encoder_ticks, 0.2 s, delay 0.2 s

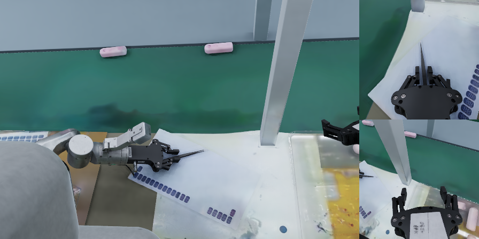R joints -21 42 56 -120 12 57 71, 366 -417 255, 76 33 -56, 41 -91 3, 70. L joints -35 39 70 -90 -36 7 -29, 393 -38 14, 20 -87 -44, -97 -23 0, 17. Camera 4 -198 830, 52 16 -84, 9 -99 -13
1804,2521,2683,687,2189,2695,2855,70,1646,2492,2843,1029,1639,2123,1717,17

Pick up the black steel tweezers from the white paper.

1804,2521,2683,687,2189,2695,2855,70,1650,2505,2836,1008,1632,2136,1733,0
